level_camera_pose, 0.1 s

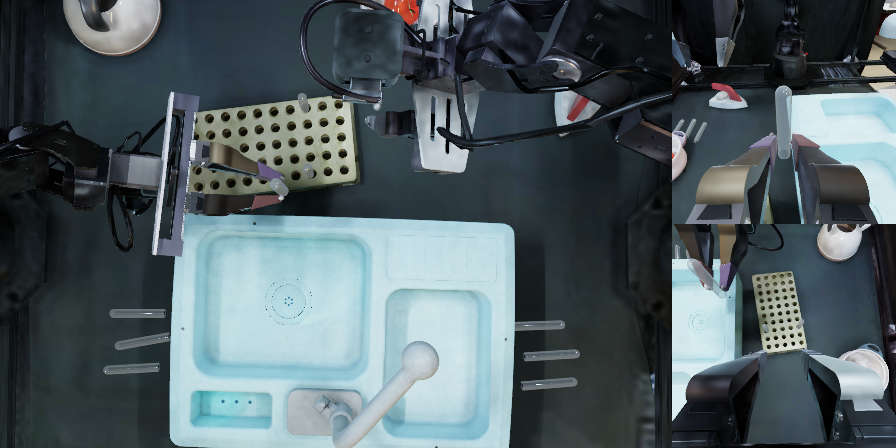R 36 603 139, -53 85 3, 5 -1 100, 32. L -62 643 60, 94 32 -8, -9 1 -100, 8. Camera 875, 0 100 4, 100 0 0
R509651285447585503505499600032 L484661265594532492491501400008

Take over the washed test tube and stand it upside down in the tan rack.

R504650285448585504506499600032 L490665280594535500500500400000
